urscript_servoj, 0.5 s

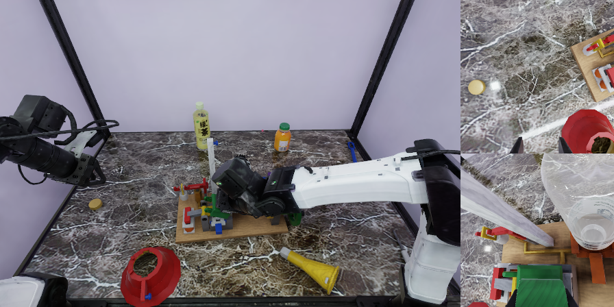R joints 70 105 75 -19 27 61, 252 10 135, 64 37 -67, 8 -90 -42, 35. L joints -10 62 69 -69 8 4, 239 332 224, 42 -22 -88, -30 -95 9, 30. Camera -171 -6 653, 76 1 -65, 0 -100 -1
servoj([1.2147, 1.8303, 1.3030, -0.3270, 0.4738, 1.0596]) # right
rq_move(163) # right
servoj([-0.1827, 1.0907, 1.2048, -1.1974, 0.1325, 0.0743]) # left
rq_move(175) # left

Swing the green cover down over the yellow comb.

servoj([1.2210, 1.8348, 1.3197, -0.3447, 0.4920, 1.0685]) # right
rq_move(198) # right
rq_move(174) # left
